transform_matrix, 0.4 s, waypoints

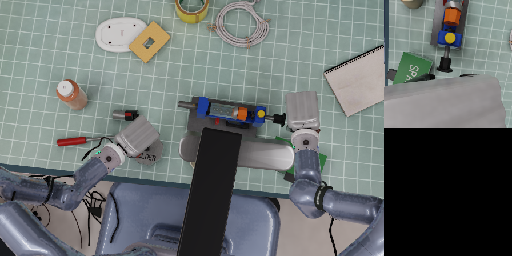R 430 -213 164, 6 19 -98, 99 12 8, 44, tips -13 62 148, -28 120 145, -27 76 81, -46 82 80, -63 89 75. L 311 157 85, -15 -21 -97, 78 -62 1, 34, tips 13 66 143, 28 117 141, 26 80 79, 43 82 74, 61 89 69. Camera 141 7 1386, 18 2 -98, 13 -99 0
right matrix: -0.135 0.989 0.059 0.430 0.974 0.121 0.191 -0.213 0.181 0.083 -0.980 0.164; gripper: 0.044; thumb: -0.013 0.062 0.148; index: -0.028 0.120 0.145; middle: -0.027 0.076 0.081; ring: -0.046 0.082 0.080; little: -0.063 0.089 0.075
left matrix: 0.600 0.785 -0.154 0.311 0.757 -0.620 -0.207 0.157 -0.258 0.008 -0.966 0.085; gripper: 0.034; thumb: 0.013 0.066 0.143; index: 0.028 0.117 0.141; middle: 0.026 0.080 0.079; ring: 0.043 0.082 0.074; little: 0.061 0.089 0.069

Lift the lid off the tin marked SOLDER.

right matrix: -0.444 0.874 0.195 0.398 0.896 0.430 0.111 -0.232 0.013 0.224 -0.974 0.159; gripper: 0.022; thumb: -0.013 0.071 0.145; index: -0.028 0.111 0.142
left matrix: 0.598 0.786 -0.156 0.311 0.758 -0.618 -0.208 0.155 -0.260 0.006 -0.966 0.065; gripper: 0.036; thumb: 0.013 0.067 0.143
